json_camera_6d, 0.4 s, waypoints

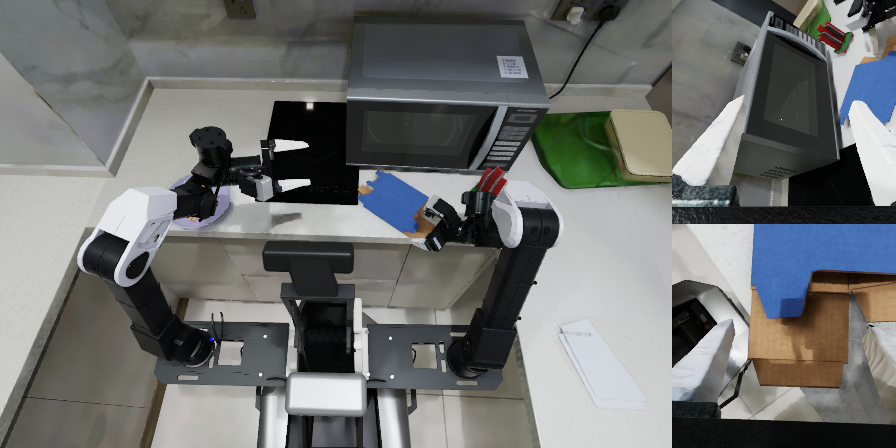R 245 11 986, -52 -6 85, 65 -68 35, 97. L -75 -124 755, 98 -12 18, 0 84 54, 77. Camera 888, -2 -49 -87
{"right": {"position": [0.245, 0.011, 0.986], "rotation": [-0.553, -0.734, -0.394, 0.649, -0.676, 0.348], "gripper": 0.097}, "left": {"position": [-0.075, -0.124, 0.755], "rotation": [0.219, 0.525, -0.823, 0.001, 0.843, 0.538], "gripper": 0.077}}

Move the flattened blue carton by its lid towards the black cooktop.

{"right": {"position": [0.245, 0.019, 0.995], "rotation": [-0.552, -0.741, -0.383, 0.650, -0.670, 0.359], "gripper": 0.067}, "left": {"position": [-0.075, -0.124, 0.755], "rotation": [0.218, 0.525, -0.823, 0.001, 0.843, 0.538], "gripper": 0.077}}
